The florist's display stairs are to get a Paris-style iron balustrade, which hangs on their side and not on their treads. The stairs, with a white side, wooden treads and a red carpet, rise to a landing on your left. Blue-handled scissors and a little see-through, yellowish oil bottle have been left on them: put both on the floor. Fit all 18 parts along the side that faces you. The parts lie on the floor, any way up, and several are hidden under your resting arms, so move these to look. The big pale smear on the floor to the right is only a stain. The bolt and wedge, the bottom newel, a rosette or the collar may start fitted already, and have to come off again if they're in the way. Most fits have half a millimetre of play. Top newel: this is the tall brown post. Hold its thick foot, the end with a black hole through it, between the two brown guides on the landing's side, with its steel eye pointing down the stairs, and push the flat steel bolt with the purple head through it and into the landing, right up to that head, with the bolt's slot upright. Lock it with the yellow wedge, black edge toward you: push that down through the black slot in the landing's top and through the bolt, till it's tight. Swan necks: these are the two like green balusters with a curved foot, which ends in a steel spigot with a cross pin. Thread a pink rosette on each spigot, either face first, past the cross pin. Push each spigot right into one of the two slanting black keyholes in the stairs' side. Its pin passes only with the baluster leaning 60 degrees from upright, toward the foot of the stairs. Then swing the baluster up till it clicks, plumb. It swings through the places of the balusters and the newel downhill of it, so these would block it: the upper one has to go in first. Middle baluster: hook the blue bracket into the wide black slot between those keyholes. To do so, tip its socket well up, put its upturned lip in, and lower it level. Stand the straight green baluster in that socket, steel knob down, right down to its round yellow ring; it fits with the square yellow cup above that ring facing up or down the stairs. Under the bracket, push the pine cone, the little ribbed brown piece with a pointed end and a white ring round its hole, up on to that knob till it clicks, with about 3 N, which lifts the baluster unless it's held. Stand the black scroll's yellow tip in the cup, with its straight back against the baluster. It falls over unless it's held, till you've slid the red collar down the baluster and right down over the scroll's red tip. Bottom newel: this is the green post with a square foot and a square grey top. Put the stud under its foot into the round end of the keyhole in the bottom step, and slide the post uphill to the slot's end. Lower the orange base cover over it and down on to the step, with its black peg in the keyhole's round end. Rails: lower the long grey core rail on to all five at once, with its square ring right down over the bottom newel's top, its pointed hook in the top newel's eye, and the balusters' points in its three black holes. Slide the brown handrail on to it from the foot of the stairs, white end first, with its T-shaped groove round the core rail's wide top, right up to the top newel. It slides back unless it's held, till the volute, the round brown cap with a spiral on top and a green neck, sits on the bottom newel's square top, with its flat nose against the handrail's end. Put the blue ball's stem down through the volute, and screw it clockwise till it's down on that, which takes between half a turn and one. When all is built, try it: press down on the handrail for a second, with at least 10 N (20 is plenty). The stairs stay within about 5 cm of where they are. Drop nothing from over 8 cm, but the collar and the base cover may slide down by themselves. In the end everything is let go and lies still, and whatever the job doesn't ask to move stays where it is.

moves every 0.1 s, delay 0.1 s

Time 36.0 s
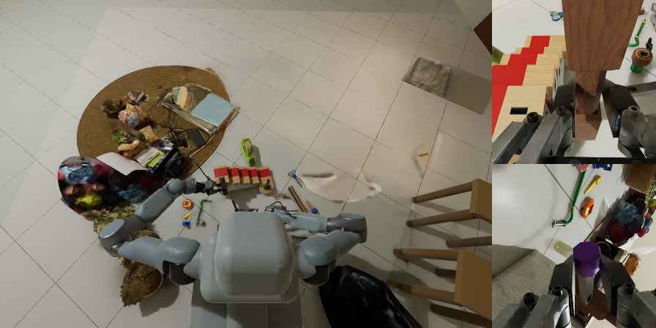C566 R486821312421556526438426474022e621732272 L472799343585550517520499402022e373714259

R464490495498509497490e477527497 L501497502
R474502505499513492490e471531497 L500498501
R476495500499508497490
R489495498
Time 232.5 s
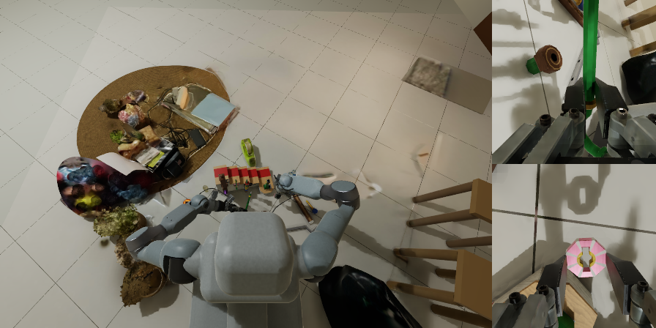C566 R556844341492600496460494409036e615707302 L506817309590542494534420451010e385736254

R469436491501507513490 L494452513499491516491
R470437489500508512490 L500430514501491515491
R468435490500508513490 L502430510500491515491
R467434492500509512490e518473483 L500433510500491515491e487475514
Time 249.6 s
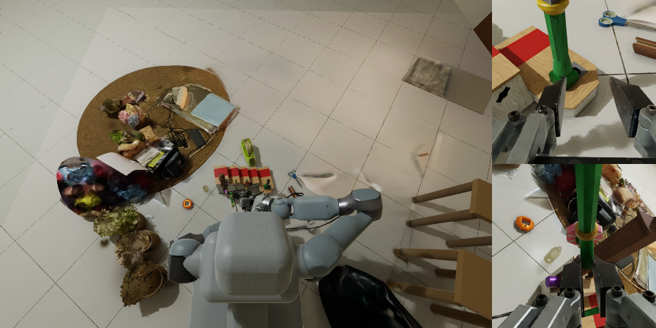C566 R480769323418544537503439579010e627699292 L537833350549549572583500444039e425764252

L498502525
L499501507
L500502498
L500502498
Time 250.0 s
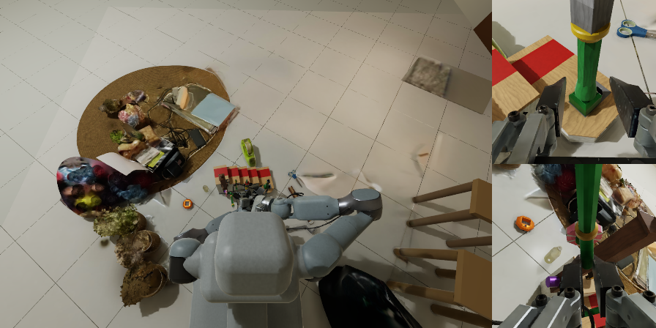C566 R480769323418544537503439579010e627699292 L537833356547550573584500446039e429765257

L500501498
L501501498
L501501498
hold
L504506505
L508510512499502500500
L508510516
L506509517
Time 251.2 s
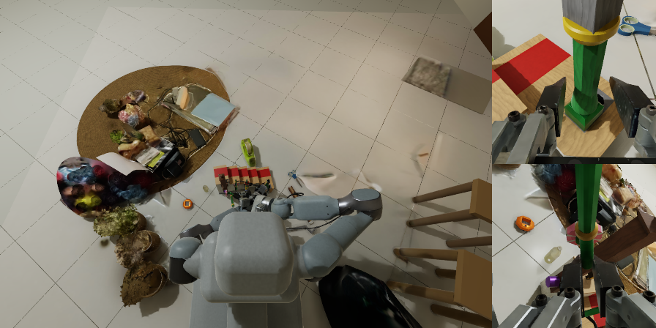C566 R480769323418544537503439579010e627699292 L541839362548551572583500444039e435765262

L500499502e498498506
L499499502
L499499502
L499499502
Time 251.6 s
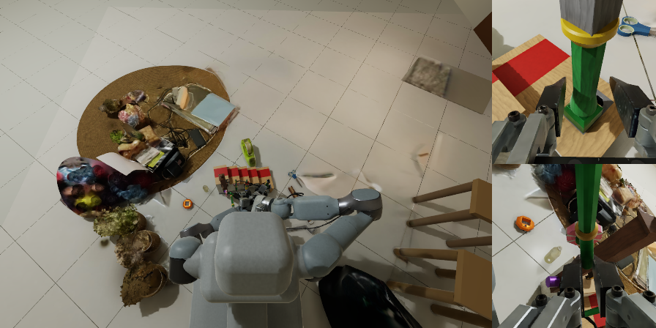C566 R480769323418544537503439579010e627699292 L542838362548551572583500444039e435765263

L499499502
hold
L499500501500500500460
L500500500500500500460
L500500500500500500473
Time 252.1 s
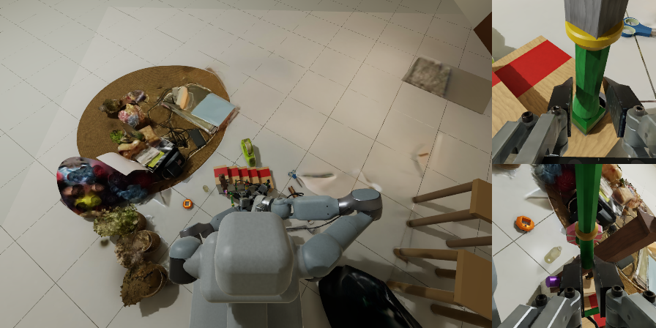C566 R480769323418544537503439579010e627699292 L541838363548550572583500444020e435765263

L500500500500500500481
L500500500500500500481
L500500500500500500481
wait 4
L502500500500499499490
L504500500500499498490
L506500500
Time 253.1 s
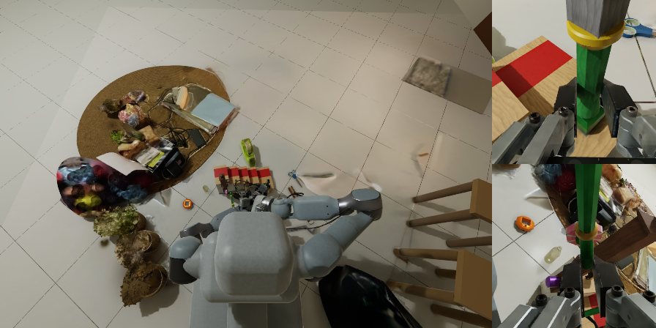C566 R480769323418544537503439579010e627699292 L542838363548550572584499445020e435765263

L506500500
L504500500
L503500500e500499505
L502500499e499499505
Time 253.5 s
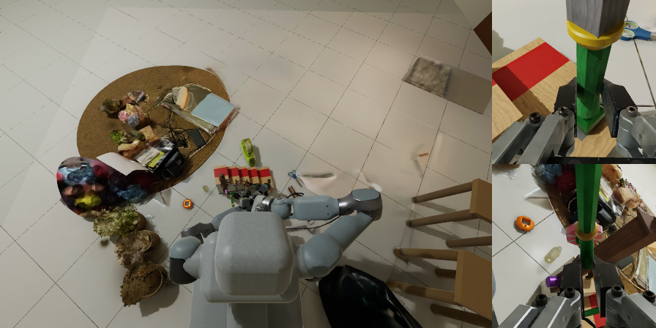C566 R480769323418544537503439579010e627699292 L543838363548550572584498446020e436765264

L502500499
L502500499
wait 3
L505500500
L508500501
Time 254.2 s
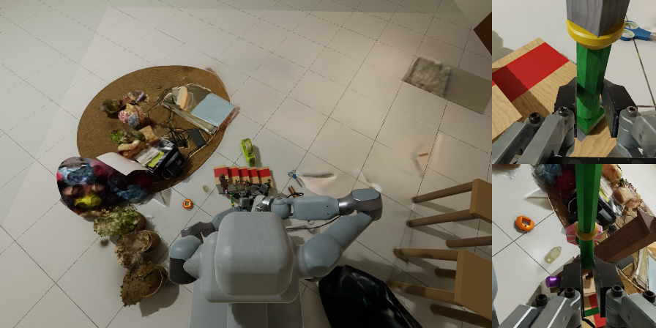C566 R480769323418544537503439579010e627699292 L543838363548549572584499445020e437765265

L509500501
L508500501
L507500500499500501490
L507500500e503498510
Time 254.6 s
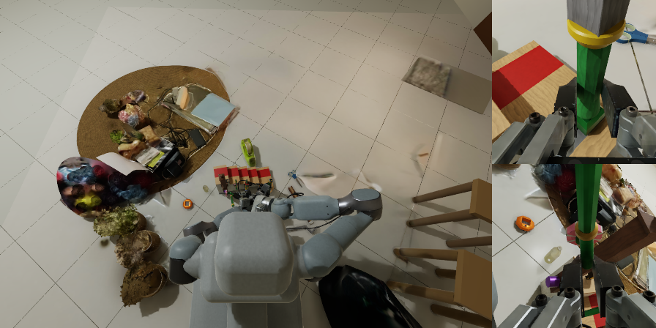C566 R480769323418544537503439579010e627699292 L546838364548550572584499445020e439765266

L504499500e500497509
L504499500
L503500500
L503500500
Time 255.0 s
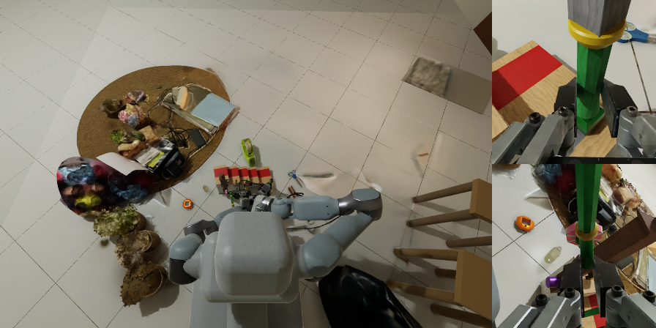C566 R480769323418544537503439579010e627699292 L547838364547551572584499446020e439764267

L503500500
L503499500
L503499500
L503500500
L503500500
L503499500
L503499500
L503500500
L503500500
L503499500501500498490
L503499499502500495490
L503500499501500496490
L503500499
L503500499
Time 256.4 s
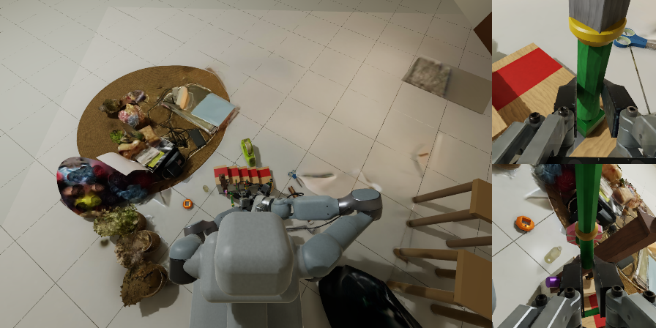C566 R480769323418544537503439579010e627699292 L547838364549547574584497446020e439765267

L503500499
L503500499
L503500499
L503500499
L503500499
L503500499
L503500499
L503500499
L503500499
L503500499
L502500499
L500500499501500499490
L500500499502499498490
L500501499502499497490
L500501499
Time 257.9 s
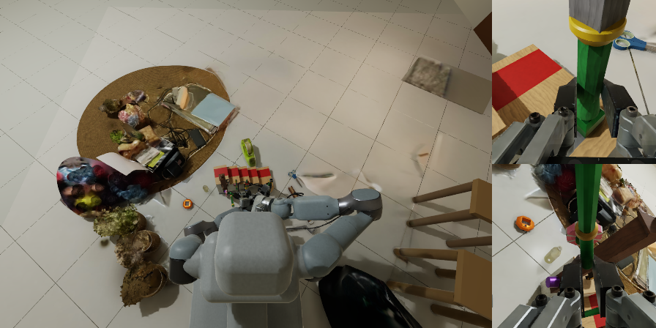C566 R480769323418544537503439579010e627699292 L547838364549544575585495447020e439765266

L499501500501500498490e496498506
Le496498506
hold
hold
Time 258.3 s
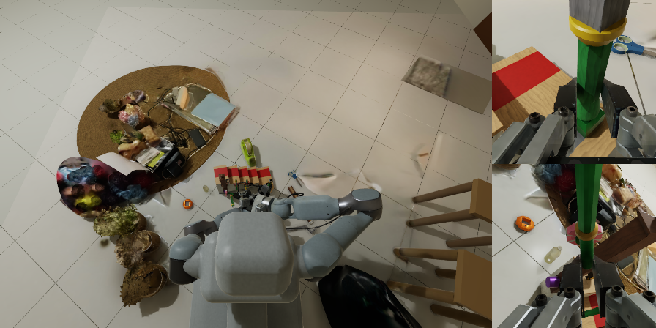C566 R480769323418544537503439579010e627699292 L547838364550542575584494447020e439764267

hold
L500500500
L500499500499500502490
L500497500
L501495500
L501496500
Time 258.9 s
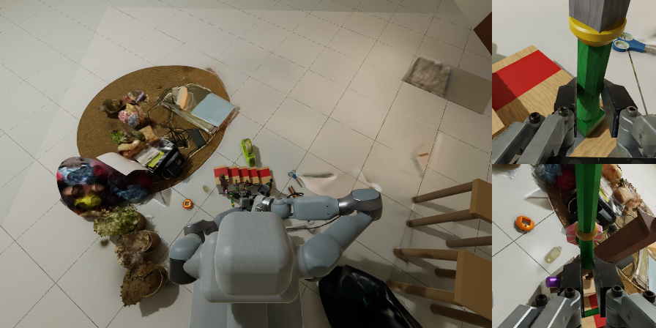C566 R480769323418544537503439579010e627699292 L547838364549545575585496447020e438764268

L501496500
L502496500
L502496500
L502496500
L502496500
L502496500
L502497500
L502497501
L502497501
L502497500
L502497500
L502497501
L502498501
L502499501500501501490
L502500501
hold
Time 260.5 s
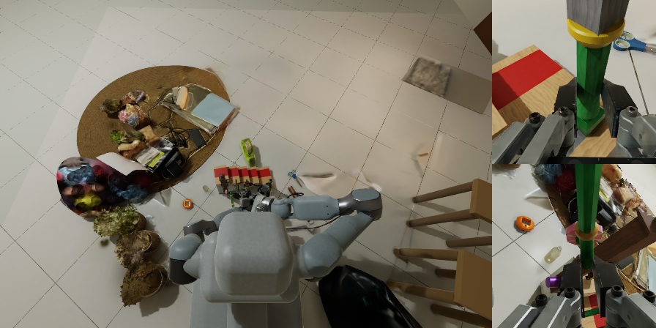C566 R480769323418544537503439579010e627699292 L547837364549544575584496447020e438764268

L500504500
L500504500499501502490
L500504499e499497508
L500504499e499498507
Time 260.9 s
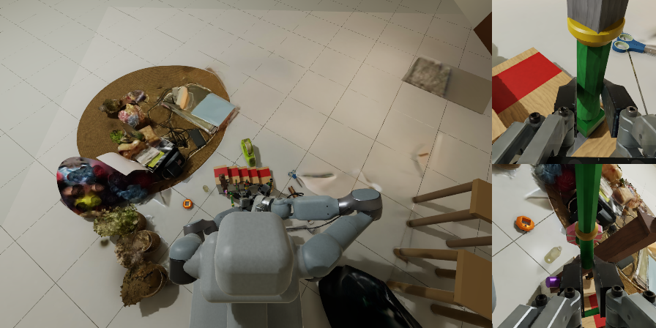C566 R480769323418544537503439579010e627699292 L547837364549545574584496446020e438764269

L500504499
L499504499
L499504499
L499504499
L499504499
L499504499
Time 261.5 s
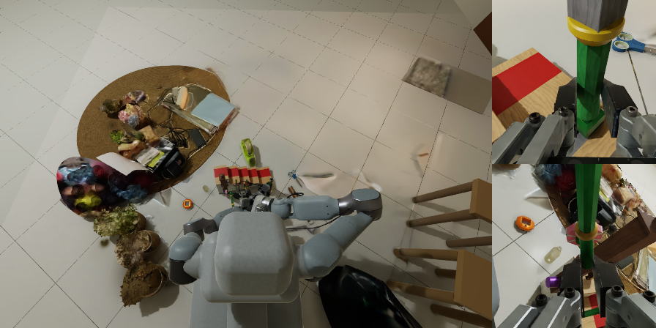C566 R480769323418544537503439579010e627699292 L547837364550545574584497446020e438763270

L499503499
L499503499
L499502499
L499502499
L499502499
L499502499
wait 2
L500499499
L500497499501500500490
L501495499
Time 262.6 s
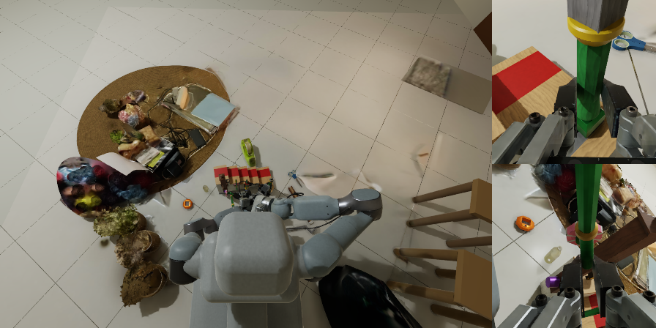C566 R480769323418544537503439579010e627699292 L547837364549546574584497446020e438763270

L501494500502500500490
L501496500
L501497500
L500497500
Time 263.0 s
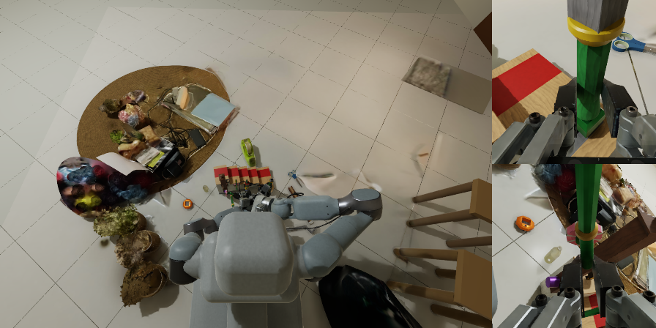C566 R480769323418544537503439579010e627699292 L547837364549545575584498446020e438763270

L500497500
L501498500
L499500501
L498500502
L497500502
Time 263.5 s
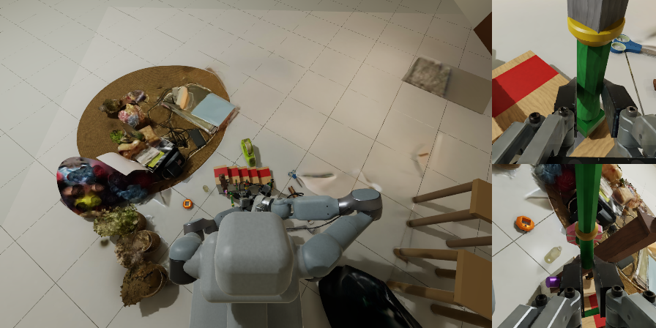C566 R480769323418544537503439579010e627699292 L548836364549544575584498446020e437763270

L498500502
L498500502
L498500502
L498500502
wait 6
L499488499499499501490
L498476498
L479477487500497497490
L458488476500494494490
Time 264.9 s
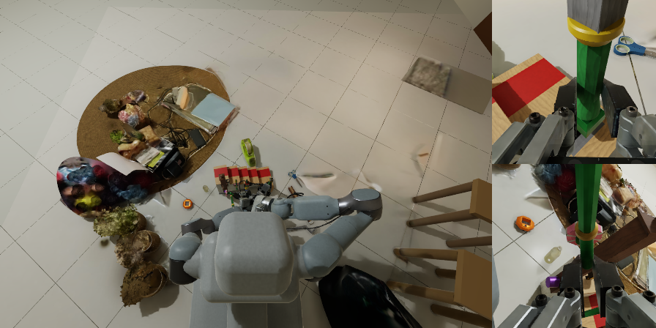C566 R480769323418544537503439579010e627699292 L544829363547544576585498448020e431762267

L445500467499493493490
L449497467499493492490
L448497469497491494490
L447497468495489496490e468489459
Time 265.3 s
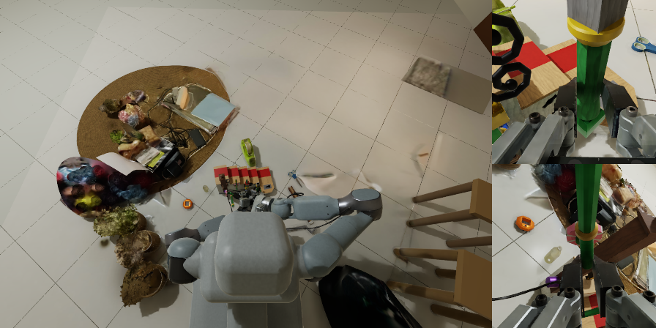C566 R480769323418544537503439579010e627699291 L519830351541542581591490459020e415759254

R502481485490506506491 L448496468492487498490e473489458
R504462470481512513491 L448497468489485500490
R515490479478514517491 L449495469487484500490
R525530495475515518491 L449494469486484500490
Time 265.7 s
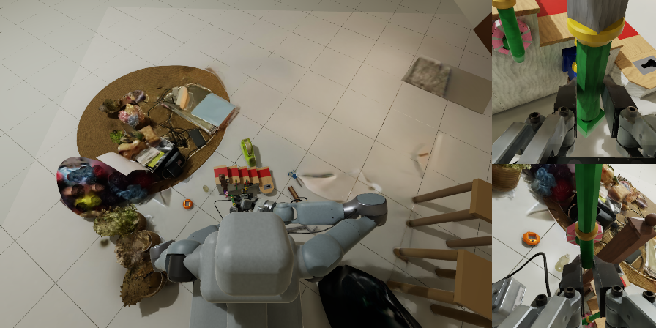C566 R481760315416538538522459589010e631701284 L495830339523555581597486482020e404754240

R537563510473518515491 L461494477490488500490
R538567513474518515491e505523473 L475494484493492500490e493492481
R539570512473518515491e502525477 L489498490496496500490e499497487
R540568513474518515491 L497499496
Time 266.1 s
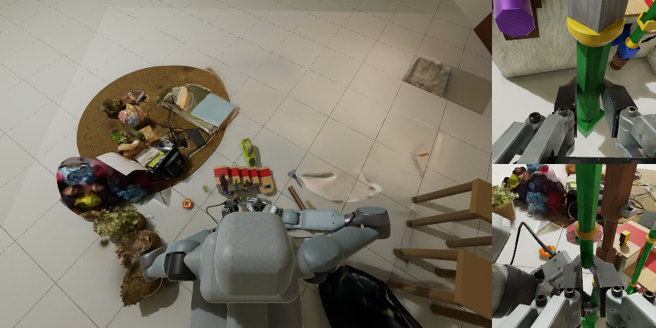C566 R495784319417533545550506587010e634709274 L482828332512564576599485497020e399750233

R538567513475517515491
R537566512475516515491
R537566512475516515491e491531485
R538566512475517515491e490534479
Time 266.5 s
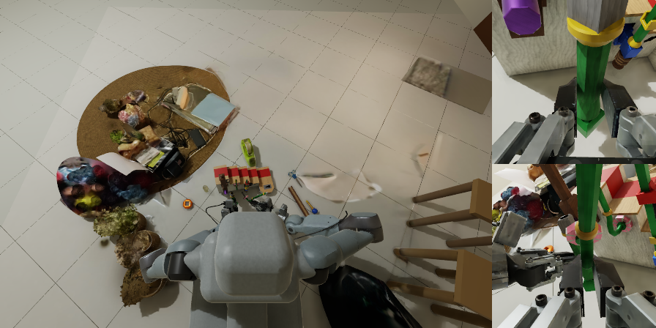C566 R509809324421531552561550562010e630719270 L482828332512564576599485497020e399750232

R537565514475517515491
R536565516476516514491
R525558533481514511491
R515552547484512509491e470537499
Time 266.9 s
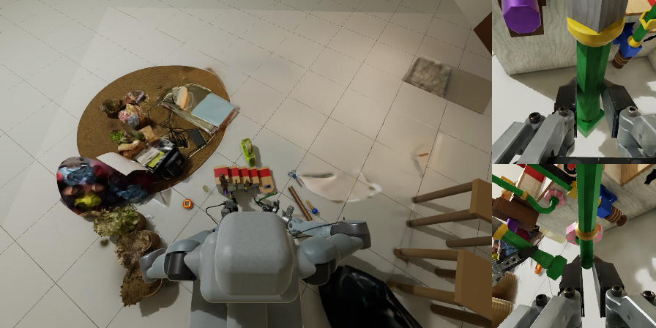C566 R521834331426534559556579524010e623733266 L482828331512564576599485497020e399750232

R507535547490508507491e472531501
R509526538494507504491
R508516520497504501491
R504505507
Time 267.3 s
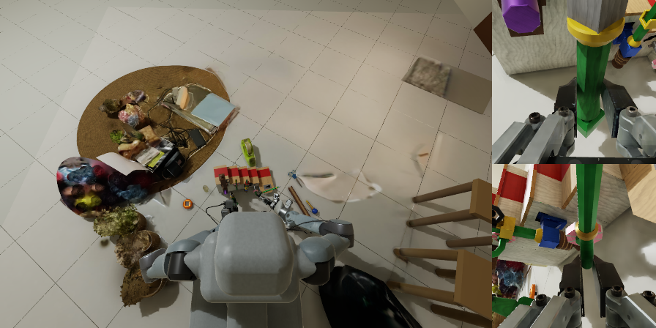C566 R522844345429535561551586510010e615742267 L482828331512564576599485497020e399750232

R504500502
R502499501
R502499501
R502499501
R502499501
R502500501
